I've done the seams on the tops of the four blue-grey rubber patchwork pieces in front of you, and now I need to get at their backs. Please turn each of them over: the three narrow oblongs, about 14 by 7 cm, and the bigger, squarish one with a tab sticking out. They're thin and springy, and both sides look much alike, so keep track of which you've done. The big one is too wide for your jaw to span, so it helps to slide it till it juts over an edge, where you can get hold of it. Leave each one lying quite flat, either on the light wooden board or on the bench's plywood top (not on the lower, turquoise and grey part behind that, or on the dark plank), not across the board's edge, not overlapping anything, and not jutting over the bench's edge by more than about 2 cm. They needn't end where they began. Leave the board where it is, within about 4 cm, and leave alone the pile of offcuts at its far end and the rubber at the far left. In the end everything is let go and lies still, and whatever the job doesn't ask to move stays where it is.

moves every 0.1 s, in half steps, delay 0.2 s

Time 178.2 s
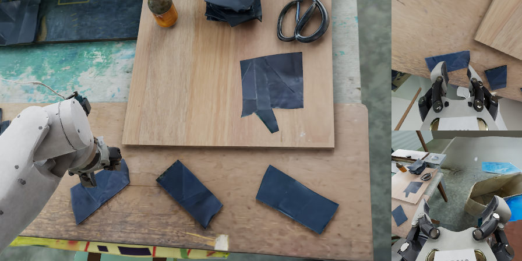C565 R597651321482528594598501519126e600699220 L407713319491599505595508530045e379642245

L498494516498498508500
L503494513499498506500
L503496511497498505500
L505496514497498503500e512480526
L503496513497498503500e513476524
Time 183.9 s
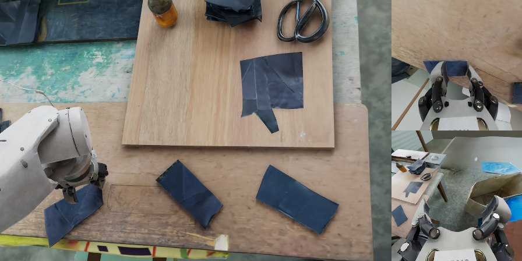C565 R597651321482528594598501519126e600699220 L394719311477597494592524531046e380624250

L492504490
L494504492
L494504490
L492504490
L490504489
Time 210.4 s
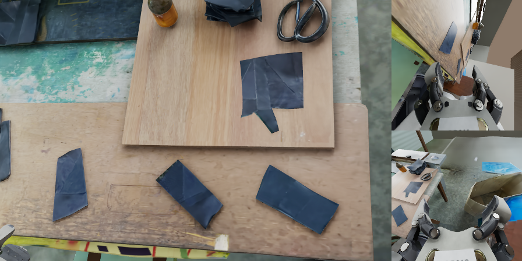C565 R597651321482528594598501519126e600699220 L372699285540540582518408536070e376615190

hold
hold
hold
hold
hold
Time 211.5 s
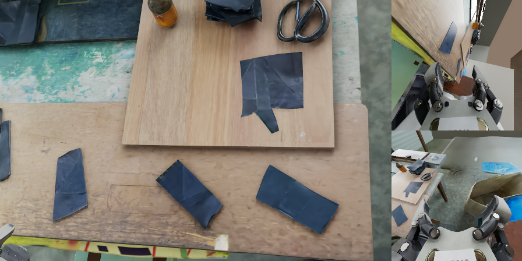C565 R597651321482528594598501519126e600699220 L372699285540540583518408536070e376615190

done
